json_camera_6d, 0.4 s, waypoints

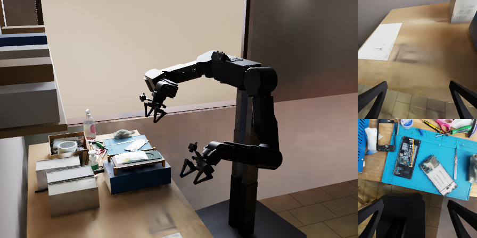R -145 -5 1961, -36 92 12, -49 -30 82, 99. L 41 238 1504, -68 66 -32, -52 -13 85, 99. Base. Camera 853, 0 -94 -34
{"right": {"position": [-0.145, -0.005, 1.961], "rotation": [-0.791, -0.239, -0.563, -0.491, -0.300, 0.818], "gripper": 0.099}, "left": {"position": [0.041, 0.238, 1.504], "rotation": [-0.516, -0.740, -0.430, -0.518, -0.131, 0.846], "gripper": 0.099}, "base": [0.000, 0.000, 0.000]}

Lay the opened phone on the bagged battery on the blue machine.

{"right": {"position": [-0.145, -0.005, 1.961], "rotation": [-0.792, -0.239, -0.562, -0.489, -0.302, 0.818], "gripper": 0.099}, "left": {"position": [0.041, 0.239, 1.504], "rotation": [-0.518, -0.739, -0.431, -0.517, -0.132, 0.846], "gripper": 0.099}, "base": [0.020, -0.003, 0.010]}
